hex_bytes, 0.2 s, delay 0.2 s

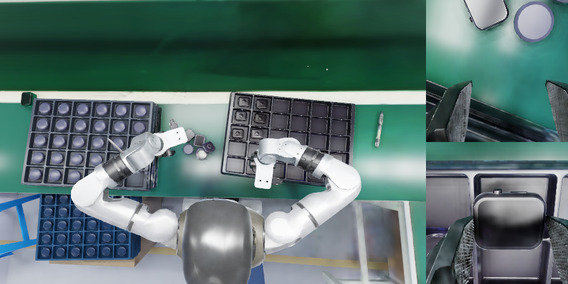R 127 776 18, -3 97 -25, -99 1 12, 46. L -173 745 93, 17 98 12, 35 5 -94, 49. Camera 838, -4 99 13, 100 4 0

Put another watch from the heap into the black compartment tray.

80080080080080080090883488D88E81A8336D4662
